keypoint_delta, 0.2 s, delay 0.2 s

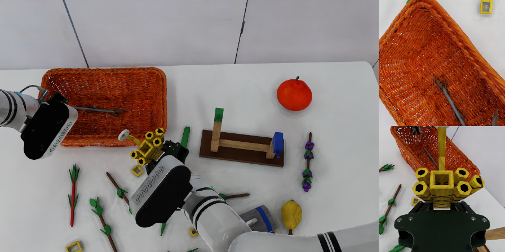R -63 608 292, -45 52 73, 63 -39 67, 24. L -263 638 392, 15 87 47, -59 46 -67, 6. Camera 764, 0 87 50, 100 0 0

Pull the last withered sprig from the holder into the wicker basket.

R500500500515490516485509484 L522534531472491518472500506
